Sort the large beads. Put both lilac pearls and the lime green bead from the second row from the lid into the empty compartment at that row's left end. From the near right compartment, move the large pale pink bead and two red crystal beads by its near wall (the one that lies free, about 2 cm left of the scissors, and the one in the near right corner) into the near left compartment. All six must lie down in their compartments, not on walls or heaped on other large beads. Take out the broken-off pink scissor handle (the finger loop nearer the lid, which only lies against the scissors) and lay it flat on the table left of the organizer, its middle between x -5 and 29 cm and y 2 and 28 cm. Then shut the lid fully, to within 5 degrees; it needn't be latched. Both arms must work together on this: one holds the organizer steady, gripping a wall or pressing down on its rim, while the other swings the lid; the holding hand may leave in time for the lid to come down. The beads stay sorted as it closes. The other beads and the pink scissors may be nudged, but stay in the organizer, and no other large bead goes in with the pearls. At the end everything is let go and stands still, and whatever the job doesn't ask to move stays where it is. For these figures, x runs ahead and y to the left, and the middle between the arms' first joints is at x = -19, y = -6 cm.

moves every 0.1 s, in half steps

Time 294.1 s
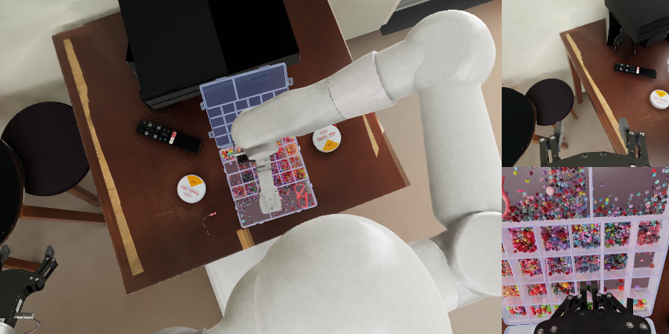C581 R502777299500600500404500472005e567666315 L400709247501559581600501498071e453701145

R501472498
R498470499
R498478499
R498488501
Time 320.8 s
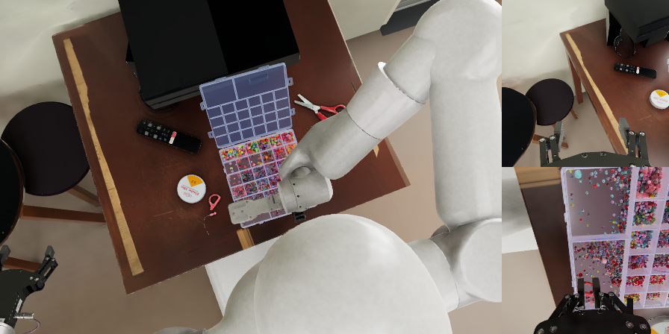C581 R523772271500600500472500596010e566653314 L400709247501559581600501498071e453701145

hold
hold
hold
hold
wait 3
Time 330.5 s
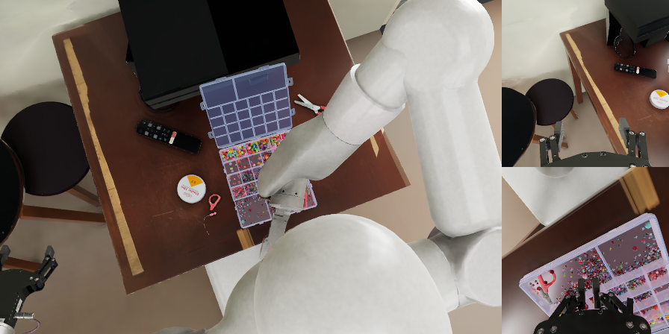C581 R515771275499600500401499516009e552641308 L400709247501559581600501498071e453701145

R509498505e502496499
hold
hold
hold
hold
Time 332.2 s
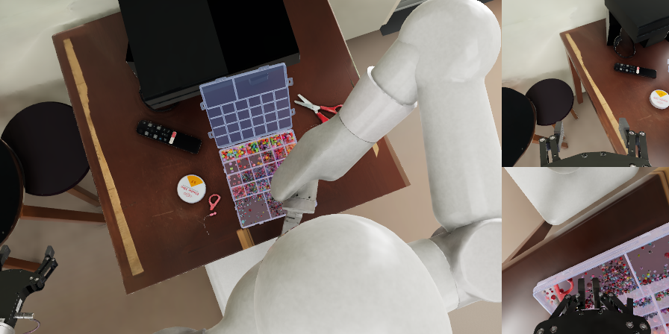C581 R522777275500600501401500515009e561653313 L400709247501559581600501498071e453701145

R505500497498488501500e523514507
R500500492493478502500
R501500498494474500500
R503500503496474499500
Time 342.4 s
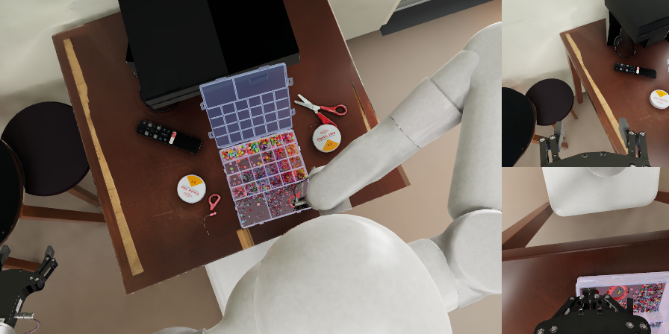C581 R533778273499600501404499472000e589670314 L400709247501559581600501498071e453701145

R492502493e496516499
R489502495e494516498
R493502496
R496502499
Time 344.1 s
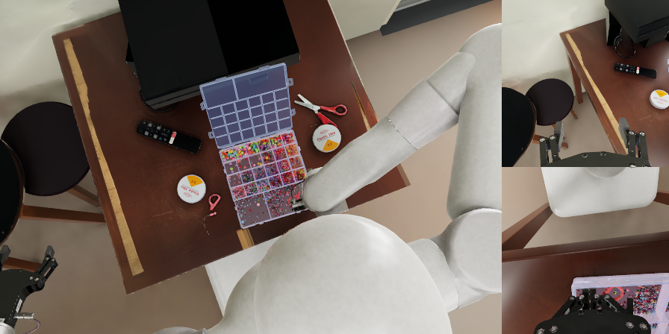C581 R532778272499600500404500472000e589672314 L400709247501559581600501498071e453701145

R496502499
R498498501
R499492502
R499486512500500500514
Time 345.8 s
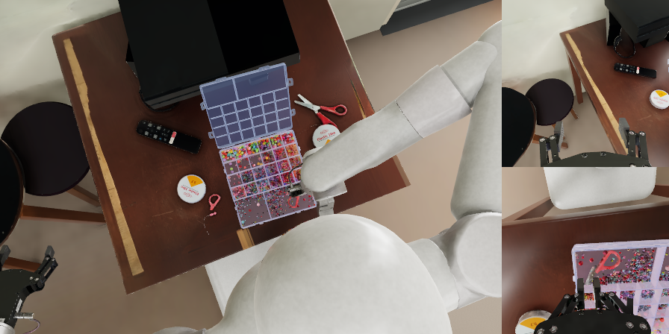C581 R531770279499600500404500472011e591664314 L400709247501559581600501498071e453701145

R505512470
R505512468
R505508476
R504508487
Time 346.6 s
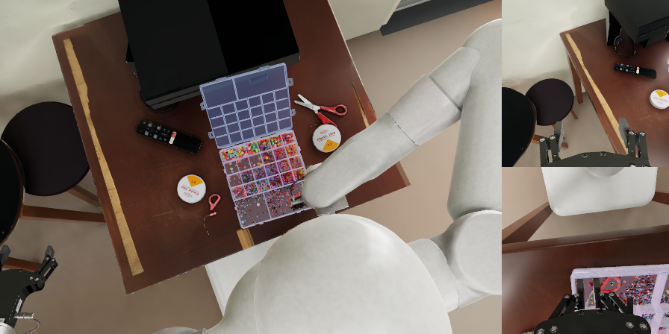C581 R532775273499600500404499472011e588669314 L400709247501559581600501498071e453701145

R509512490
R507512492
R504512495
R503512497
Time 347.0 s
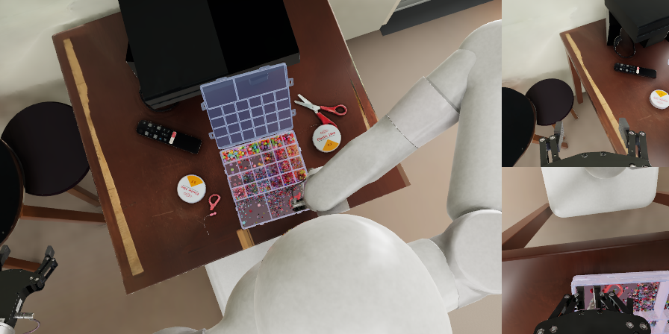C581 R533777272499600500404499472011e588670314 L400709247501559581600501498071e453701145

R502510499
R501508498500500500490
R500506500500502500490e507516498
R500504500e507514498
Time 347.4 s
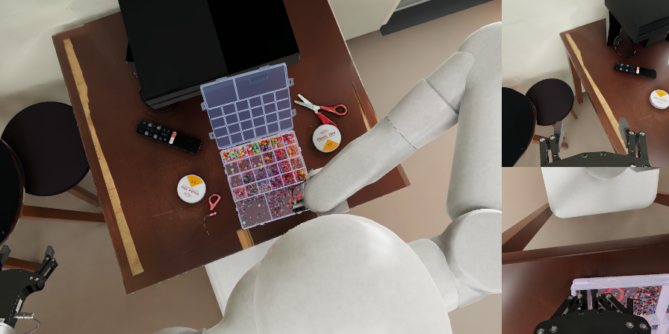C581 R533778272499600500404499472004e588671314 L400709247501559581600501498071e453701145

hold
R499492504
R496482505
R495480511
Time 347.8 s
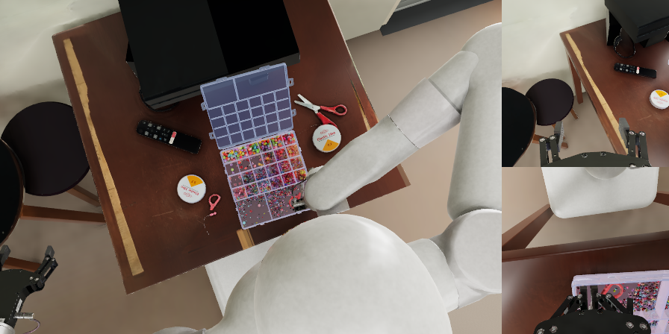C581 R533776272500600500404499472004e589671314 L400709247501559581600501498071e453701145

R493486517
R493490517
R493492517
R493494517
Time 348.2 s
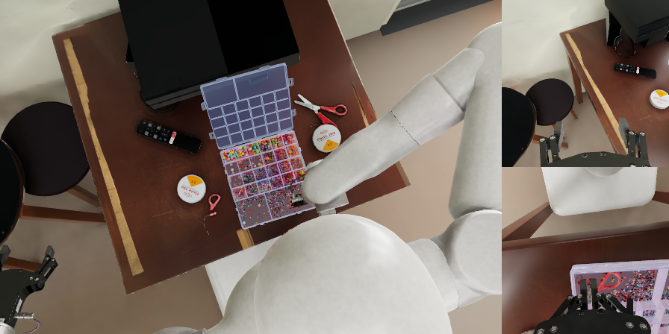C581 R532774275499600499404499472004e590669314 L400709247501559581600501498071e453701145

R493494517
R495494515
R496494513
R497494512
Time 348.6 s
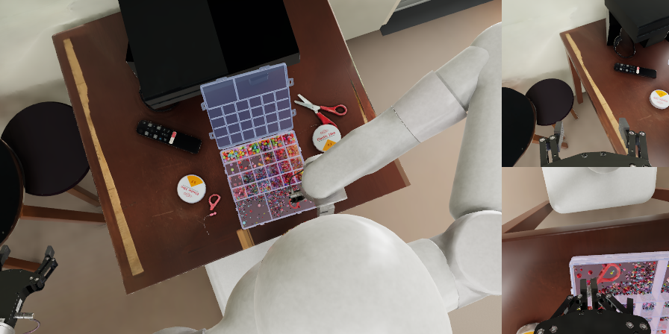C581 R531773277499600499404499472004e591668314 L400709247501559581600501498071e453701145

R495496511
R495496511e491488502
R497496510e491488502
R497496510
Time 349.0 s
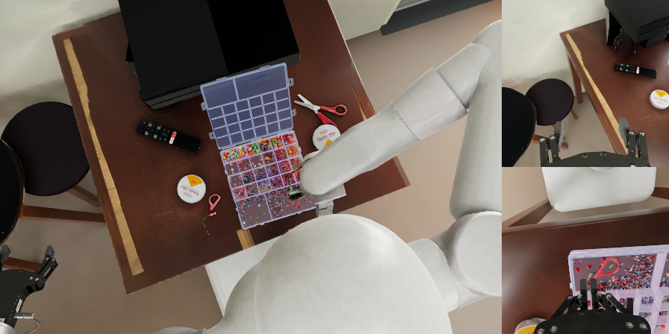C581 R530773278499600500404499472004e590666314 L400709247501559581600501498071e453701145

R498498508
R498498508
R496498507
R495498509
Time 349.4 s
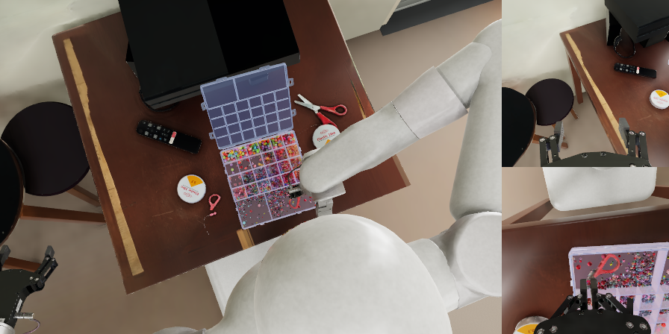C581 R530772279500600500404499472004e590665314 L400709247501559581600501498071e453701145

R495496509
R495496509
R495496509
R498496508
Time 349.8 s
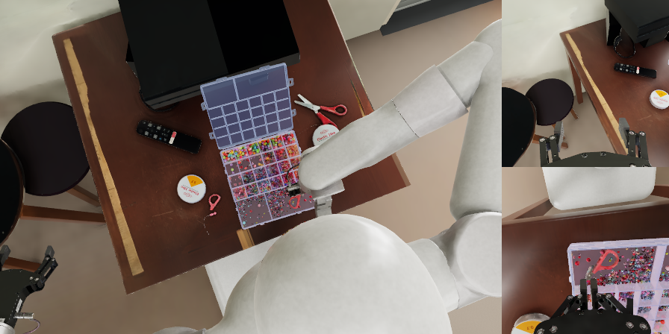C581 R530772280499600500404499472004e591665314 L400709247501559581600501498071e453701145

R498496508
R498498506
R499500504
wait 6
R483502501502504499497e480506503
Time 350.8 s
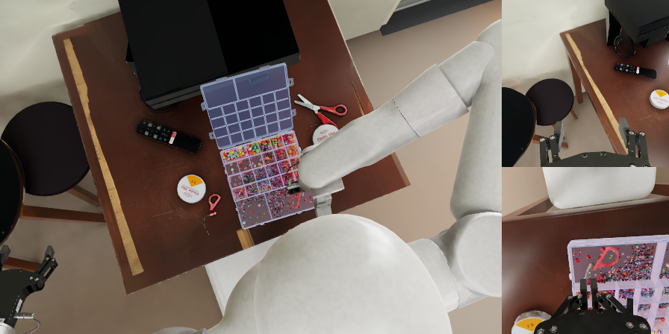C581 R529772281500600500404500473004e589665314 L400709247501559581600501498071e453701145

R445506496504514499497e441524508
R401510475504524501497e400544508
R378508447499528502497e377558499
R384500426493526502497e383556488
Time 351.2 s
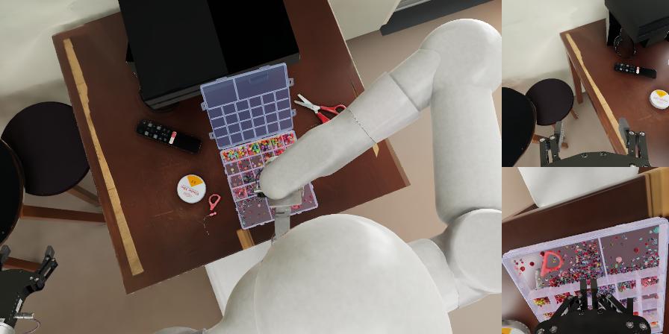C581 R510772276500600502400500493004e573673315 L400709247501559581600501498071e453701145

R419498434494518500497e419540486
R465500465496506499497e461520491
R492500485
hold
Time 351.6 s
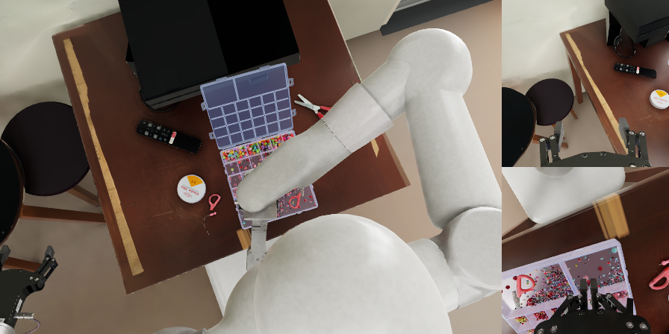C581 R503772270500600500400500498004e564677313 L400709247501559581600501498071e453701145

hold
hold
R504504487 L500500500500500500460
R509506478 L500500500500500500460
R508516479 L500500500500500500470e501474484
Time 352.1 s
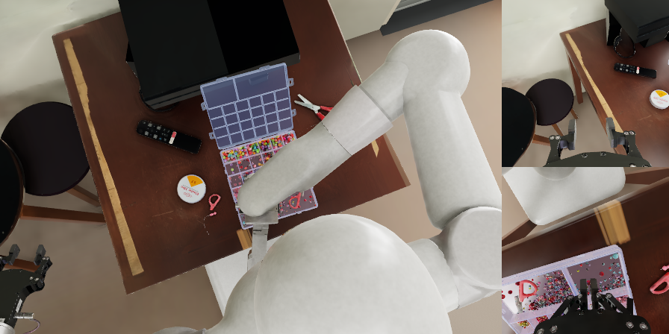C581 R503773268500600500400500499004e563678313 L400709247501558581600501498035e453701145

R506526487e484494497 L500500500500500500489e500466479
R505528491e482492497 L499504496
R502518501
R502512501
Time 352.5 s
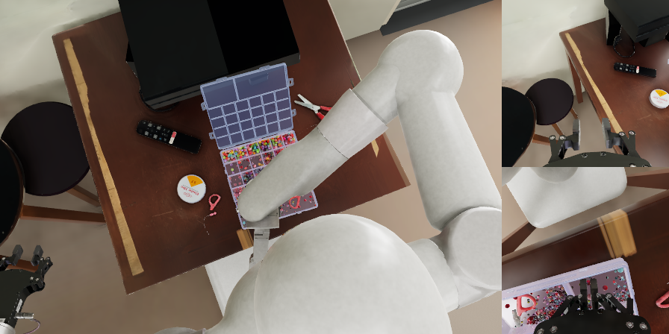C581 R504777266500600500400500498004e560678312 L400709247501559581600501498028e453698143

R502508501500498500514 Le500474485
R502504501502498501507 Le500476487
L501504498
hold
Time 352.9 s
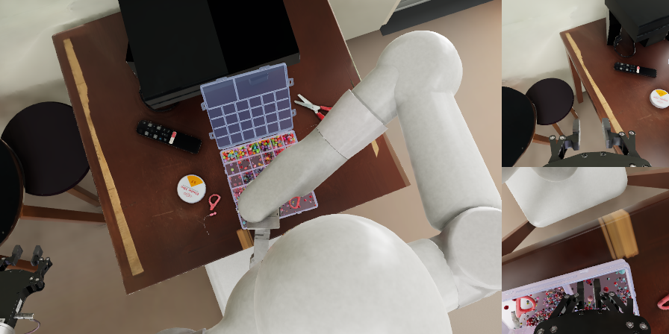C581 R504778266500600500400500498011e560678312 L400709247501559581600501498028e453696142

hold
hold
R500492500
R500484500
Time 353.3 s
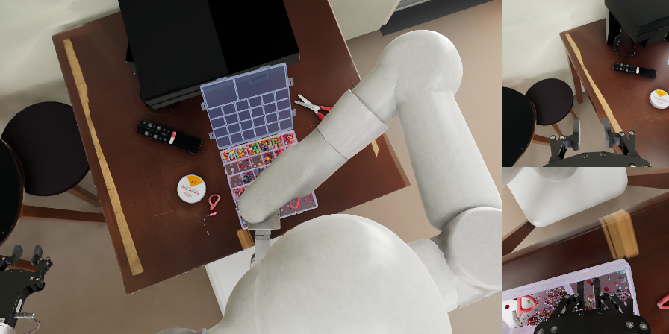C581 R504777266500600501400500497011e560677312 L400709247501559581600501498028e453695142

R500482500
R499484504 Le498480491
R498486508 Le499476489
R498486508e499478504 L499504498
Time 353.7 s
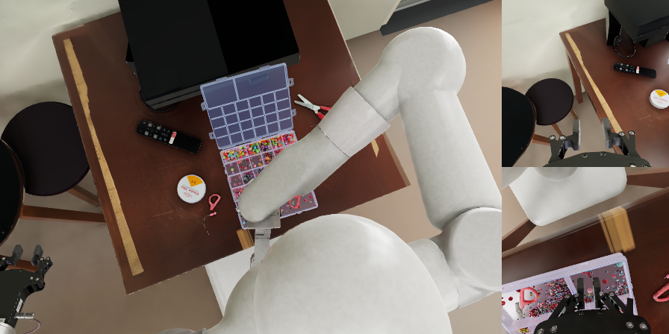C581 R504774267500600500400500498011e560675313 L400709247501559581600501498028e453693141

R498488508e497476503
R498490508
R499490504500500500490
R499490502498500499490
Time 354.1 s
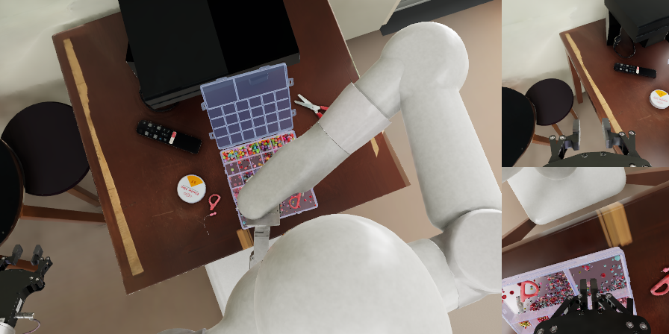C581 R504772268500600500400500497002e560672313 L400709247501559581600501498028e453692140

R499492504 Le500482492
R499492504 Le500480492
R499492504e496484501
R499492502e496482501
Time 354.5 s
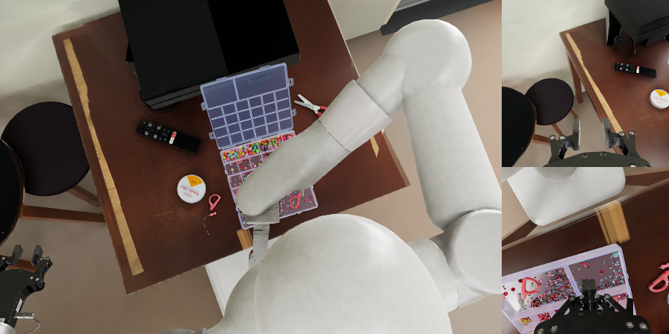C581 R504771268500600500400500498000e560671313 L400709247501559581600501498028e453690140

R499494504
R499494502
R499494502
R499494502
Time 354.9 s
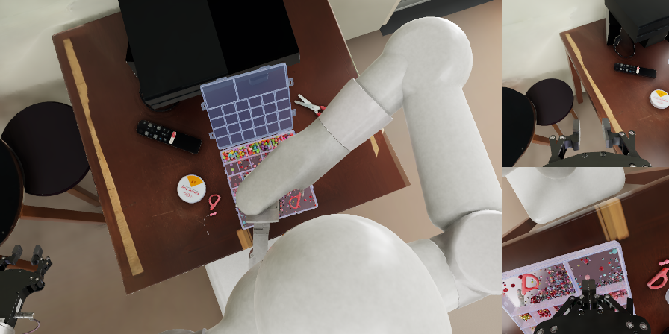C581 R503770269500600500400500497000e560669314 L400709247501559581600501498028e453690139

R499492502
R500492500
R499492502 Le499488496
R499492502 Le499488496
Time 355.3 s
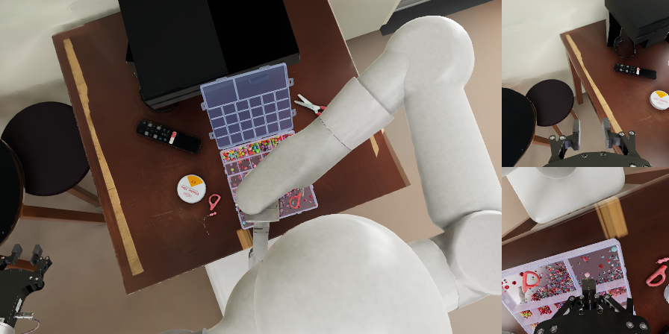C581 R503769269500600500400500497000e560668314 L400709247501558581600501498028e453689139

R499494502
Re496488499
Re496490499
hold
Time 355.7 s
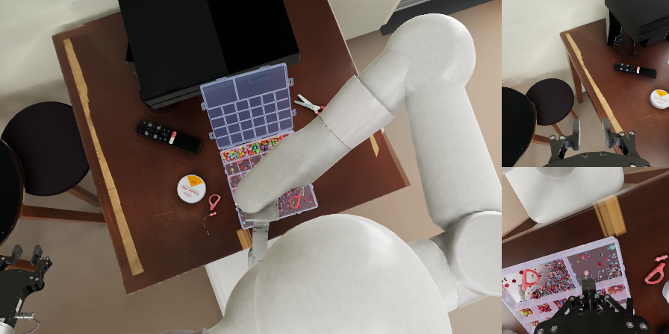C581 R503768270500600500400500498000e560667314 L400709247501559581600501498028e453689139

hold
hold
hold
hold
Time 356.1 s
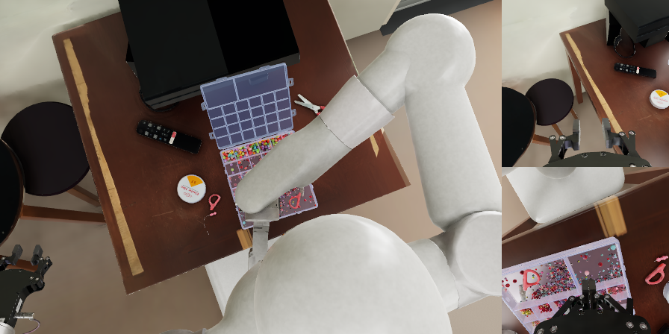C581 R503768269500600500400500498000e560667314 L400709247501559581600501498028e453689139

hold
hold
R499502496498502501500e504504501
R501506484489504503500e522516504
R503510470475510507500e546534505
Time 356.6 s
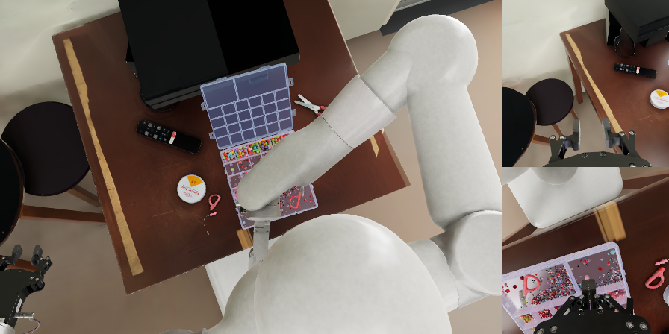C581 R503769267498600494400498499000e564669314 L400709247501559581600501498028e453688139

R502512459464518510500e570550504
R503512453455524512500e590562499
R504510451449530516500e607568490
R506508460447538518500e624568476
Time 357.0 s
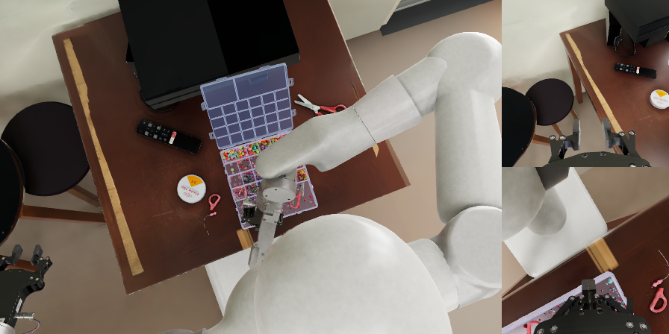C581 R503770257483591463402489518000e582680313 L400709247501559581600501498028e453688139

R511504470444544519500e633564460
R517500486446552520500e639552445
R529500507451558519500e641536431
R540502526456560516500e636518421
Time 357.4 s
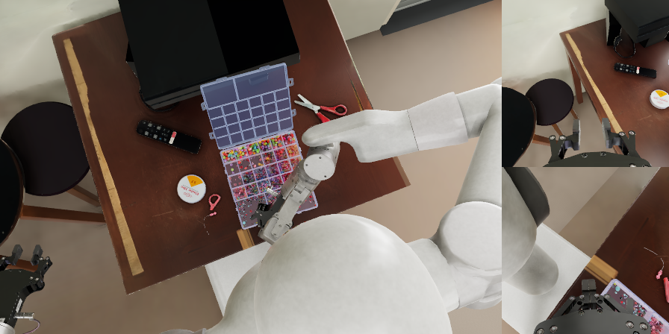C581 R505768254452568444418488555000e609689302 L400709247501559581600501498028e453688139

R554506543463562512500e627500415
R569508556470562510500e613480414
R582510560477558506500e597464418
R588512563485554502500e580454426
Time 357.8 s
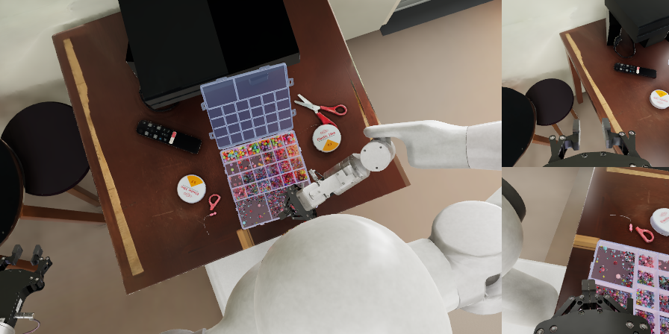C581 R517768265425551458449495586000e630685286 L400709247501559581600501498028e453688139

R587510557489546501500e562450439
R581510549492538498500e546454451
R564508538495528496500e531462465
R541506523499516498500e516476480
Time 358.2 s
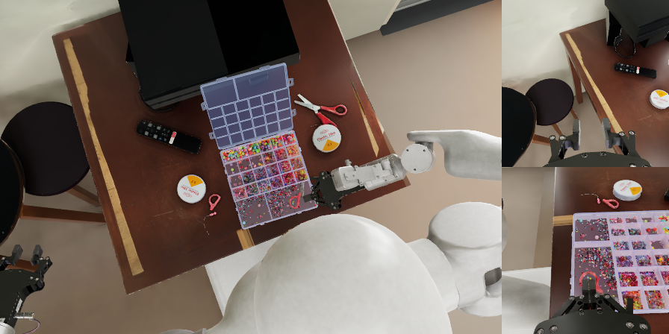C581 R530768274417549475471500596000e639677277 L400709247501559581600501498028e453688139

R520504510501506498500e507490492
R507502504
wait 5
L500502500e500502500
L499512502501498496500e501512504
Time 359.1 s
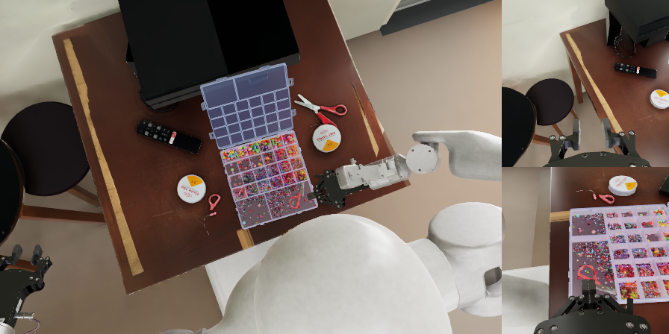C581 R532768275417550476472500596000e639676276 L400709247501559581600501498028e453689139

L500528506505498491500e503526509
L503544511506498485500e504538514
L509556519508498481500e504546520
L516566530508500479500e504556528
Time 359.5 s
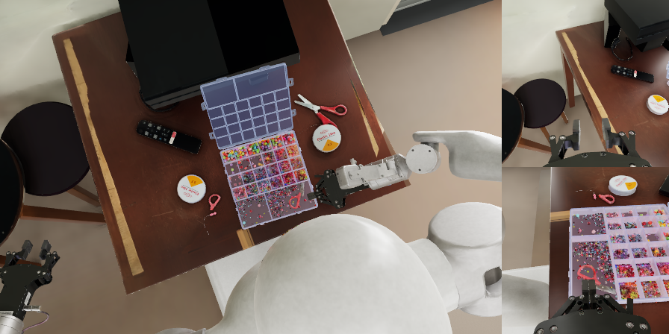C581 R532768275417550476472500596000e639676276 L401719250505555583600491500028e454697142

L527576543509502478500e504564537
L539580557509506476500e504568543
L556582571510510474500e502570551
L573580584510512474500e501570559
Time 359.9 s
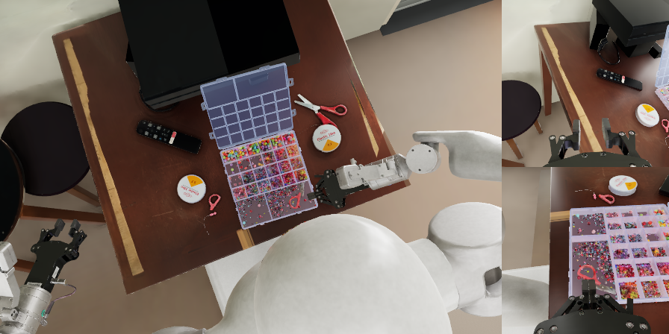C581 R532768275417550476472500596000e639676276 L409736262518549586597474494028e454710152

L591574596508518473500e502568565
L604566606507522477500e497564572
L618554610508526479500e496560576
L628542609509530484500e497552580
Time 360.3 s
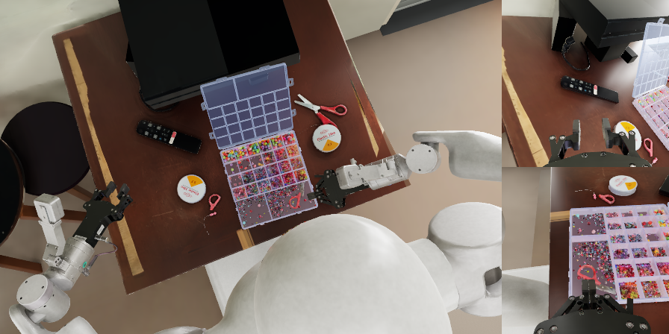C581 R532768275417550476472500596000e639676276 L431750283538541583589461478028e454722166

L632530604508532488500e495546580
L634520596507532490500e495538580
L630512582506532493500e494530576
L619506569505530497500e494524569
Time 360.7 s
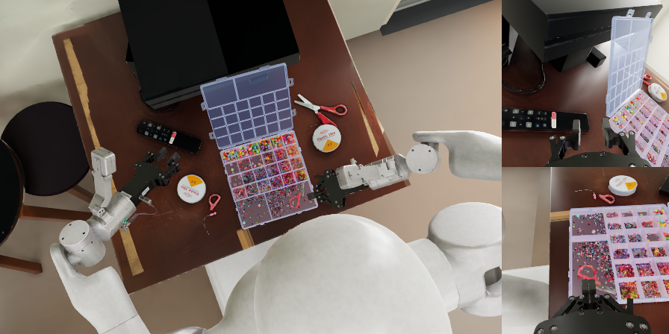C581 R532768275417550476472500596000e639676276 L457755300558535573580457458028e453729181

L604500556504528499500e495518561
L588498543504524501500e495512551
L564498529504516501500e497508537
L539498516502510501500e500504521
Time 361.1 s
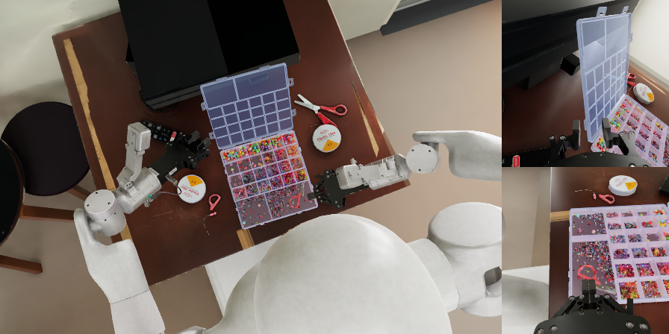C581 R532768275417550476472500596000e639676276 L472755308567534565573459446028e452732190

L517498507e499502510
L508498502
L506500502
L504500501
L504498501
L504498499
L504498499
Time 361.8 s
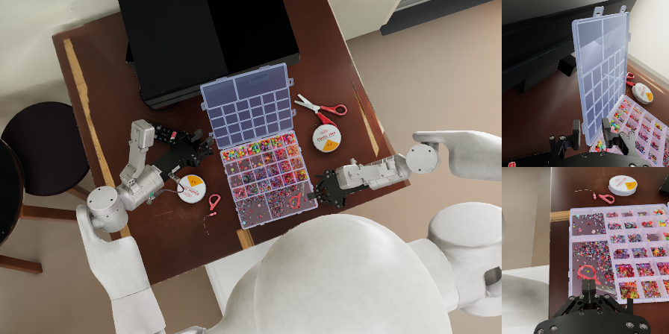C581 R532768275417550476472500596000e639676276 L473755309568534565573459445028e452732191

hold
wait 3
R498508499 L502506507499498498500
R498516499 L505510512
R496516499 L504510514497498497500
